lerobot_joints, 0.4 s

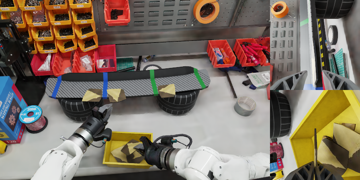R joints -47 -72 24 -131 114 -40 -79, 353 171 88, 58 56 -59, -43 -41 -81, 1. L joints 3 4 17 -109 15 -20 14, 518 249 158, 79 -60 -14, -11 9 -99, 19. Camera -2 226 849, 65 -10 -76, -15 -99 0
{"right_j1.pos": -46.8, "right_j2.pos": -72.1, "right_j3.pos": 24.3, "right_j4.pos": -130.8, "right_j5.pos": 114.4, "right_j6.pos": -40.2, "right_j7.pos": -78.7, "right_grip.pos": 1, "left_j1.pos": 3.1, "left_j2.pos": 3.6, "left_j3.pos": 16.5, "left_j4.pos": -108.9, "left_j5.pos": 14.8, "left_j6.pos": -19.6, "left_j7.pos": 13.7, "left_grip.pos": 23}

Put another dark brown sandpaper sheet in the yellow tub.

{"right_j1.pos": -46.9, "right_j2.pos": -72.0, "right_j3.pos": 24.2, "right_j4.pos": -130.8, "right_j5.pos": 114.1, "right_j6.pos": -40.2, "right_j7.pos": -78.6, "right_grip.pos": 31, "left_j1.pos": 5.6, "left_j2.pos": -2.5, "left_j3.pos": 19.4, "left_j4.pos": -105.0, "left_j5.pos": 16.1, "left_j6.pos": -16.2, "left_j7.pos": 24.5, "left_grip.pos": 22}
